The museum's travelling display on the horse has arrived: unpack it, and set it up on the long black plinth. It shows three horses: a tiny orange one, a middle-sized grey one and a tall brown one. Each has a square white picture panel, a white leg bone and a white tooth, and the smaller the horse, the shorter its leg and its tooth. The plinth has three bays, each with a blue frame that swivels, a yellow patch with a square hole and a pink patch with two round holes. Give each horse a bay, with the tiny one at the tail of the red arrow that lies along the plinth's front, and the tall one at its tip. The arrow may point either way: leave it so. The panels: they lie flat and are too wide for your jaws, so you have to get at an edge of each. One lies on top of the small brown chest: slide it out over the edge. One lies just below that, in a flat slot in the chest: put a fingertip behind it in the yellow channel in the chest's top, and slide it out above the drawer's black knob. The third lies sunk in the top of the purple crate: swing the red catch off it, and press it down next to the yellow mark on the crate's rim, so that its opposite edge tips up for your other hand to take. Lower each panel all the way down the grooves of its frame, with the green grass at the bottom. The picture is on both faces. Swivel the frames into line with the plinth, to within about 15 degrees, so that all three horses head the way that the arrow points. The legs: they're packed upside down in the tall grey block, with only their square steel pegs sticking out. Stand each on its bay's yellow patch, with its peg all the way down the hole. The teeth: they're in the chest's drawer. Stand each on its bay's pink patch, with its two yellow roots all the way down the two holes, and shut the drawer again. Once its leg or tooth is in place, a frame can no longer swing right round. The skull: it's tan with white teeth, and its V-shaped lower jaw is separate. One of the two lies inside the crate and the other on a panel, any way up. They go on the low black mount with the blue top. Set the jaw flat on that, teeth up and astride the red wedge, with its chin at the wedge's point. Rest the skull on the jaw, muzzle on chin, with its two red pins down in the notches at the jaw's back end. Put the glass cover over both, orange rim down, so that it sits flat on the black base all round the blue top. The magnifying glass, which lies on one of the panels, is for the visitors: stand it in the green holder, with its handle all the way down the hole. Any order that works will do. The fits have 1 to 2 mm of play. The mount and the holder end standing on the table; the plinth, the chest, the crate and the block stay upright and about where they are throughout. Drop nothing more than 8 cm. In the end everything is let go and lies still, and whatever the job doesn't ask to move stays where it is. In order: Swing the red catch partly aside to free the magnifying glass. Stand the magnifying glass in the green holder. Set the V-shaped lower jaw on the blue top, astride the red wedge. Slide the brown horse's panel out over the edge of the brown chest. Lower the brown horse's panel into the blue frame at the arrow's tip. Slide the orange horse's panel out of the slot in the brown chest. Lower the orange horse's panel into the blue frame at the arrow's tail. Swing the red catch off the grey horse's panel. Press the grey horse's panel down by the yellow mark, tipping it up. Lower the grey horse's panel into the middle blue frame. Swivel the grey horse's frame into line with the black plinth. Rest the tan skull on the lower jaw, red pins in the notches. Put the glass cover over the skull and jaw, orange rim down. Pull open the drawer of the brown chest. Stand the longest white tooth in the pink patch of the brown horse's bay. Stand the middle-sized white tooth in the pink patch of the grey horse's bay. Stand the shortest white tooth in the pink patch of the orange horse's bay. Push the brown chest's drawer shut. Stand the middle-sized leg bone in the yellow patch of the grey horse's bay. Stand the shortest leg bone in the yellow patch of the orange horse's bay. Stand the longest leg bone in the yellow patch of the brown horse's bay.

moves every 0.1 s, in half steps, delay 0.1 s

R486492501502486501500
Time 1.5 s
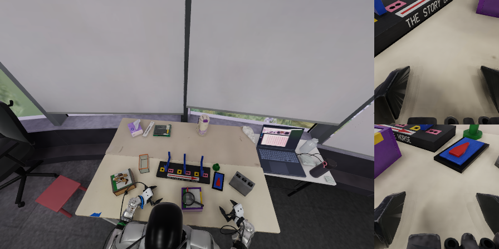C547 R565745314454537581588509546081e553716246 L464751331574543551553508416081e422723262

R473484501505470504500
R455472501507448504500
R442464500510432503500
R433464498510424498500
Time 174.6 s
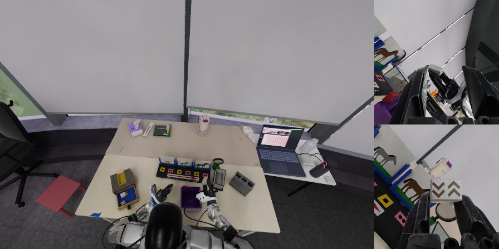C547 R533711337485501599568427511025e564699255 L486712328572450548492425435039e421722275

R509552521437538552490
R507564522436536548490
R509574526437536546490
R514580530437536543490
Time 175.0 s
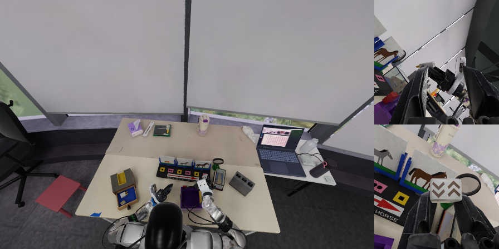C547 R534715344503530595591459510025e561708268 L486712328572450548492425435039e421722275

R517582536441534542490 Le506506490
R520582541444532541490 Le506506490
R522582548449532541490
R523580551452530538490
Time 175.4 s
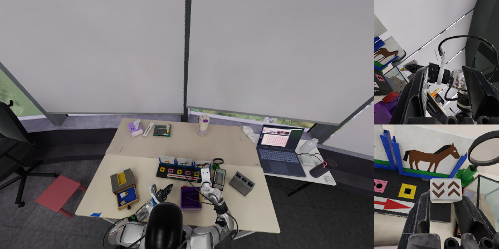C547 R537727352509560579599487498025e553712284 L486713328572450549492425435039e422723274

R517574536465522525490
R510570519479514516490
R508542506492506503490
R503516505
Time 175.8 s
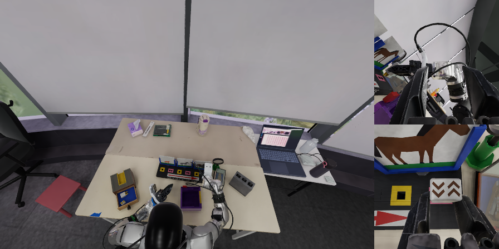C547 R539739358508576564599501487025e550711291 L486713328572450548492425435039e422723274

hold
hold
hold
hold
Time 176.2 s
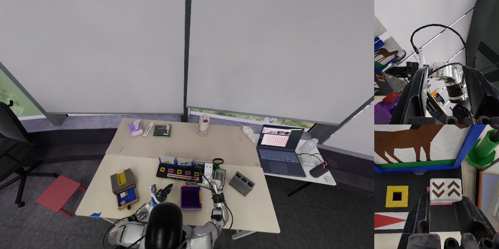C547 R539740358508577564599501486025e549711291 L486712328572450548492425435039e422723274

hold
hold
R499496502
hold
hold
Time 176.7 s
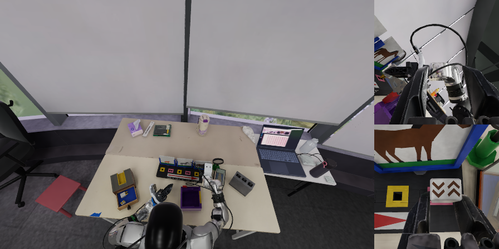C547 R539741358508576564599501487025e549711291 L486712328572450548492425435039e422723274

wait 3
R500504500
R500508500503500500490
R500512500
R501514498
R501516498
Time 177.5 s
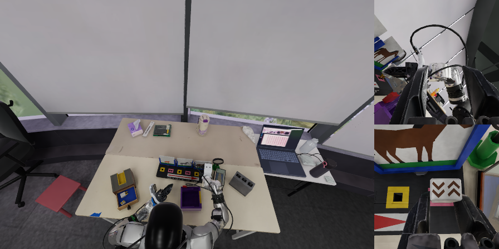C547 R539741359508575565599501487024e549712290 L486712328572450548492425435039e422723274

R501520498
R501522498
R501524498
R500518497
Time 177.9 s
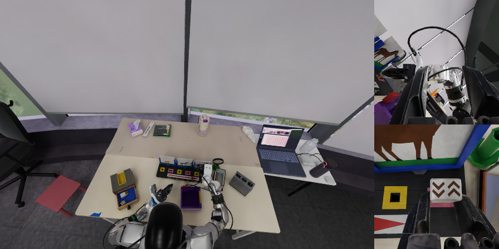C547 R539743359508575566599500487024e549713289 L486712328572450548492425435039e422723274

R500512497
R500508497
R500508497
R500508497
R500508497
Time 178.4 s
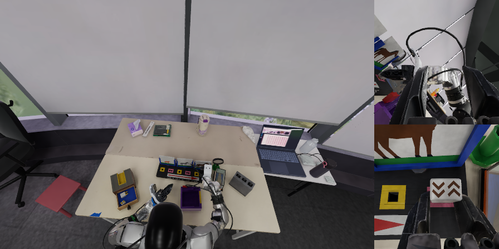C547 R539744359508575566599500487024e549713289 L486712328572450548492425435039e422723274

R501506498
R501504498
hold
hold
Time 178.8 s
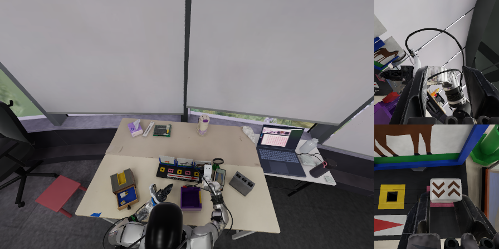C547 R539745359508575565599501487024e549713289 L486712328572450548492425435039e422723273

Le514514480
Le534526460
Le550532453
L497500503e558530457
L497502503e560526464
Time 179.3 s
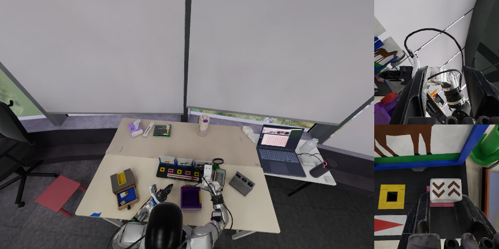C547 R539745359508575565599501487024e549713289 L486712328572450548491425434039e427726268

L496506502
L494508500
L496508499
L498504499
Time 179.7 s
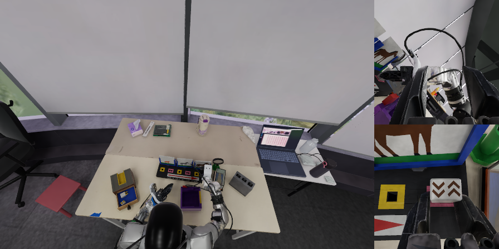C547 R539745359508575565599501487024e549713289 L486712328573450547492425434039e432729265

hold
hold
hold
hold
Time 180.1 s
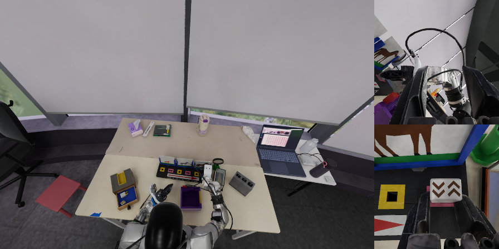C547 R539745359508575565599501487025e549713289 L486712328572450548492425435039e434729264

hold
hold
hold
R498502499500500500531 L486490498501502511500
R500500500500500500531 L473478498503502524500
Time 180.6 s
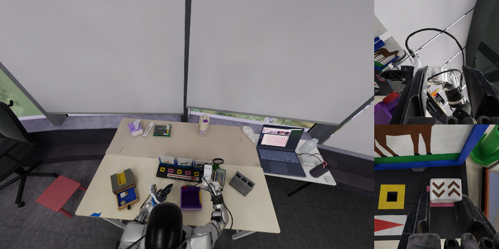C547 R539745359508575565599501487027e549713289 L485712328573451548493425435039e432729264

R498482487500500500525 L449460496505504541500
R494460479502500501507 L433446495507504551500
R491448471 L423444495508504559500
R492446469 L419446497509504560500
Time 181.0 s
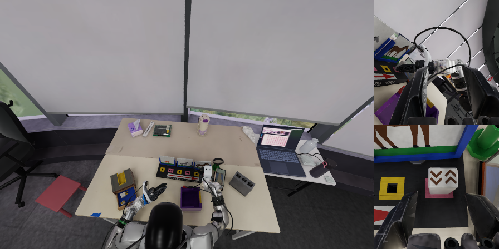C547 R539743355509576564599500486054e550714288 L476707327585473544512427432039e419720265

R493462481 L413456497509502563500
R495476493 L409464499511502564500
R498488499 L408474500514502564500
R499492502 L403482506517502567500
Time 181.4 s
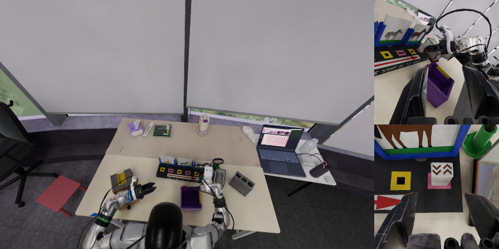C547 R538738352508576564599500487054e551714287 L462703325591509540537440429039e406700264

R500492503 L400498507517502570500
R500492503 L399508508517502570500
R500494503 L399522508517500570494
R499494502 L399530508517500570494
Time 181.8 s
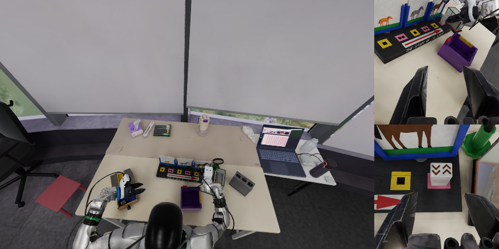C547 R538738352508576564599501487054e551714287 L448705323585539536551460424039e403689263

R499496502 L400542509517500570495
L402546511517502570500
L406556509517504567500
L407562510515504565500
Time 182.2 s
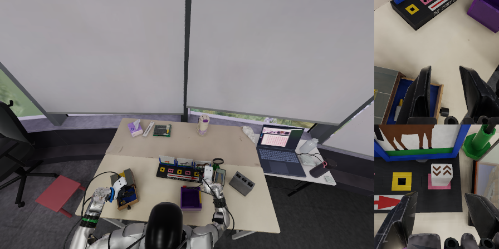C547 R538738352508576565599501487054e551714287 L431716322560570538560491420032e403686260

L410572507515504563500
L410578507513502561500
L415580507513502559500
L418580507513502556500
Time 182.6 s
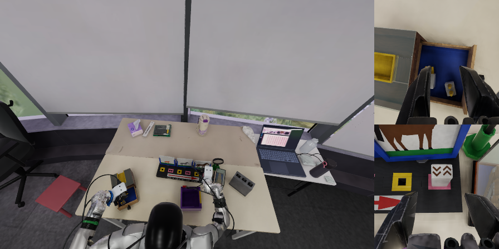C547 R538737352508576565599501487054e551714287 L418729322537584540556514419032e404686258

L441568510509500539500
L460556516505500525500
L479540522504500514500
L484532518503498508500
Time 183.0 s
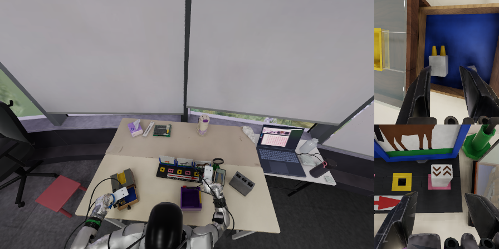C547 R538737352508576565599501487054e551714287 L409743323516589543549531418032e403687259

L487516512502496504500
L485504508
L485494508
L485490511505498504500
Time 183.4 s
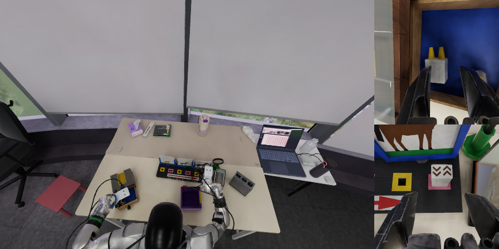C547 R538737352508576565599501487054e551714287 L409747324516589543549531418032e403689261

L487490512505498504500
L487490512505498504500
L489492509
L492494506
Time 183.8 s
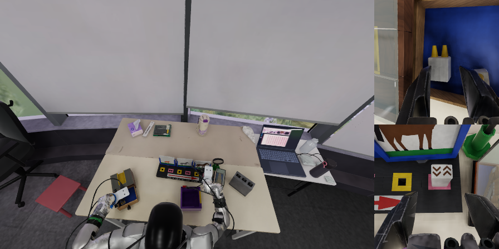C547 R538737352508576565599501487054e551714287 L408747324515589543549531419032e403688261

L496494505
hold
hold
hold
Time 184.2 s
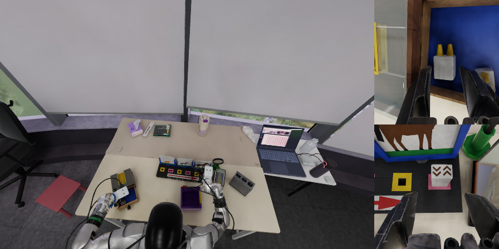C547 R538737352508576565599501487054e551714287 L408746325514588545549533419032e403688261

hold
L502504501500498500500
L503508503500496500500
L503508503
L501508498
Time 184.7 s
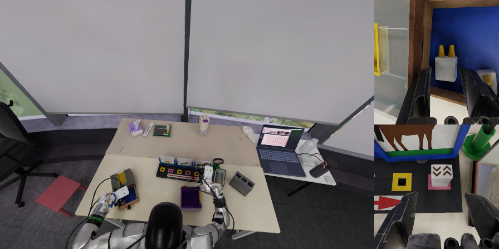C547 R538737352508576565599501487054e551714287 L408746326513588545550534420032e403688262

L501504498
hold
hold
L502506501
L502510504
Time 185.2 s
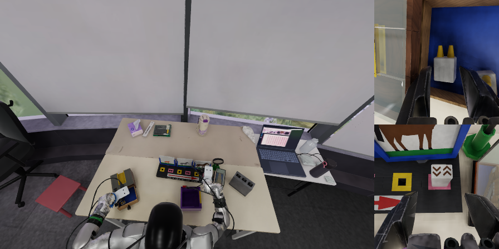C547 R538737352508576565599501487054e551714287 L408747326513588545550534420032e403689262

L502514504
L500516503
L500512500
L498508499
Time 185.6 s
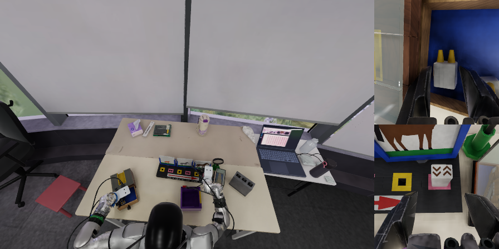C547 R538737352508576565599501487054e551714287 L408748327513588545550533420032e403690263

hold
hold
hold
hold
R491494498511490491500
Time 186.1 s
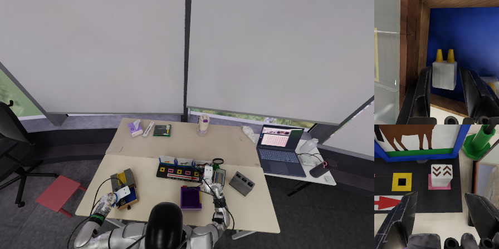C547 R538737352508576565599501487054e551714286 L408749327513589545550533420031e403690264

R484490494518482481500 L500502500
R472482489533466468500
R464476487543456458500
R455470488551448452500 L500502500500500500469
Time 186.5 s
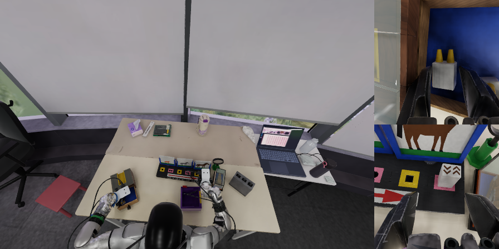C547 R535736350507566575599490500054e552715282 L408749327513588545550533420031e403690264

R449464488554446452500 L500502500500500500469
R447464489554444452500 L502478494500500500474
R444466486553444453500 L506454490500500500474
R443468483553444453500 L512424492501496496474
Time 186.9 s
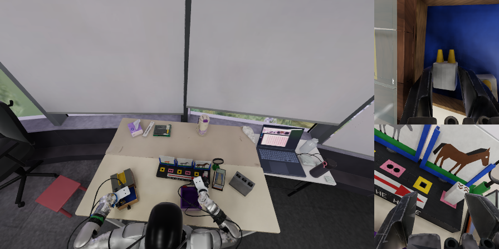C547 R527731348495539592588458523054e558712273 L408748325512589544550532420028e403689262

R443472480553444453500 L518404500506496490490
R444474479553444450500 L528428501509482465490
R446480477551444449500 L540456502510468442490
R445484475548444449500 L553480503506462429490
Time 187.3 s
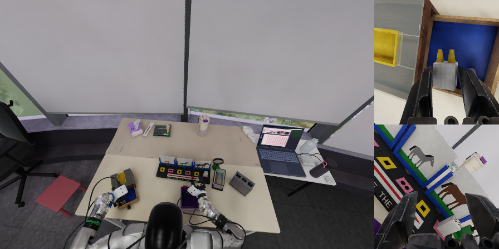C547 R518725346471513595562427529054e562707269 L411737323520586547560527425027e404687257

R447484473548444449500 L561488502504464424490
R450486473548446449500 L569490506504470424490
R452488473548446449500 L574492508503474426490
R455490472550446448500 L579492512501480428490
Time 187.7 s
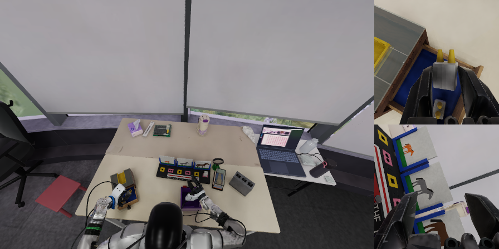C547 R509720342442497581529406517054e563703272 L422734325544569558581497442027e406697254

R457492474550448448500 L583490513500482426490
R457494474548448449500 L586486516500486426490
R460496473547450451500 L588484517500488426490
R461496475546450450500 L588480520498494428490
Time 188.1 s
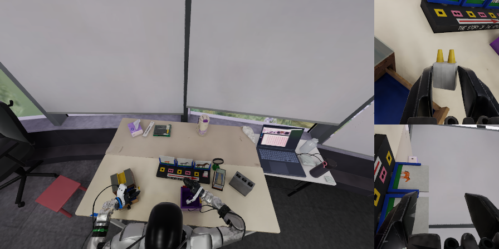C547 R499715338417496555497401488054e562700278 L436732329561543566579462451027e411708254

R463496476546452450500 L591478520498496428490
R473498482538462459500 L591474520498500428490
R482502487527470468500 L592470518498502428490
R493504496514484483500 L589464518498506428490
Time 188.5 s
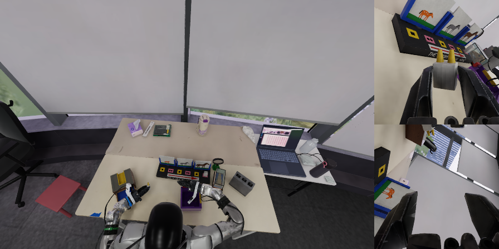C547 R492713333405509529479412458054e561697284 L451729334571513570557432454027e419719257

R500506500504496493500 L589460516500508429490
R505504504 L588458514500512429490
R506500505 L587454511500514429490
R505500507 L584452509500516429490
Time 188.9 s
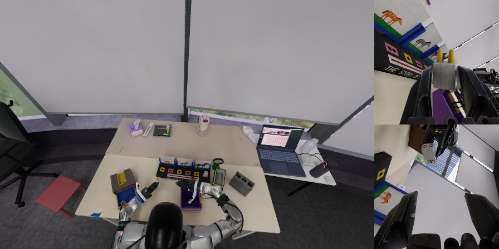C547 R491714332404513524477415453054e560696286 L465722338571482568522414454027e430727262

R505498507 L583448505502520430490
R505498507 L568456500501518443490
R503498505 L554462499502516454490
R503498503 L534474494502512473490
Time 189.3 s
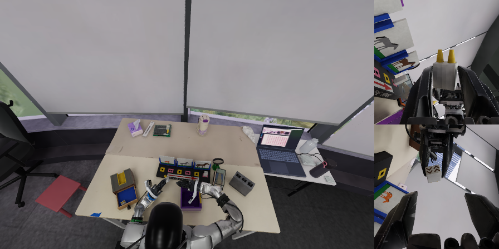C547 R491714333404513525477414454054e560696286 L477716340564457563486412454027e440731267

L521480494505508485490
L513484490505506494490
L512484492505506494490
L513484490504506495490
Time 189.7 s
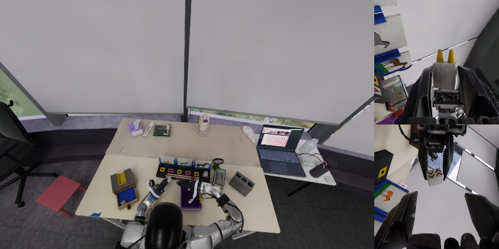C547 R492714333404513526476414454054e561696286 L479715341562453563480413455027e442732268

L512484492504506495490
L511484493504504495490
L505492497
L504496498
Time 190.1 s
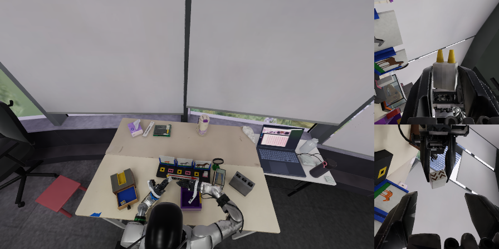C547 R492714333404513526476414454054e561696286 L480713340563451561477414454027e442732268

hold
hold
R492502501505506494500
R484500500510514488500
R466500506510516488489
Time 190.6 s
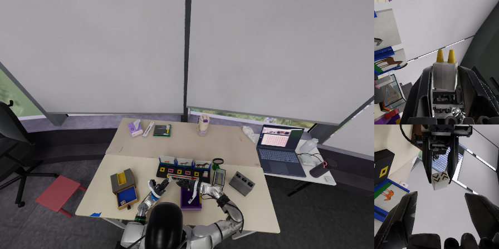C547 R491714333405515528473416453054e560696286 L480713340563451560477414454027e442732268

R451502511511514491489
R449504517507506495493
R453508518504502495500
R474510512
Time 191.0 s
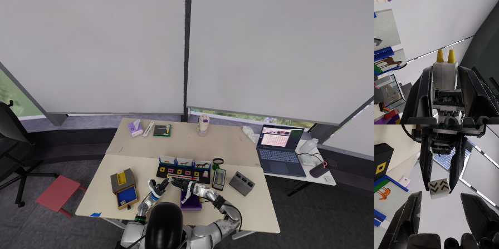C547 R484714335408517535467419452044e559699287 L480713340562450560477414454027e442732268

R489510507
R499506502501500498460
R499504502501500498460
R497502500501500498471
